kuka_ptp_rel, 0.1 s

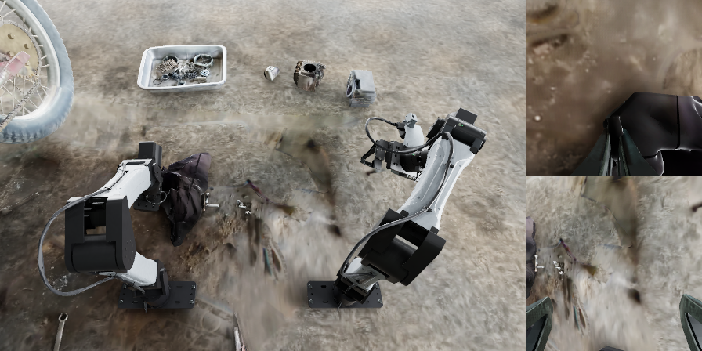R joints -36 81 88 -87 -34 -27, 261 -324 270, 44 38 -81, 0 -91 -42, 98. L joints 4 83 46 -42 -16 -85, 263 316 62, 17 30 -94, 98 -2 17, 9. Camera -200 -9 923, 54 -2 -84, -1 -100 2

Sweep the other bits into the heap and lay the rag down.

R: GRIP(98.2)
L: PTP_REL {A1 -5.16, A2 0.92, A3 1.06, A4 -1.36, A5 -0.29, A6 -4.38}
L: GRIP(0.0)
